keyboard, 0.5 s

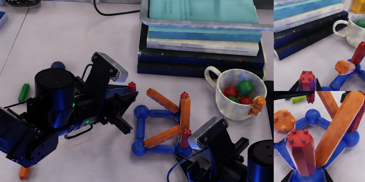R 94 591 338, -63 38 68, 74 1 67, 34. L -13 545 446, 73 30 61, 65 -4 -76, 16. Camera 609, 0 77 64, 100 0 0

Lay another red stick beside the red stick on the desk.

R> a1 s1 x34 L> a34 f2 s6 k17 q7 j9 x16
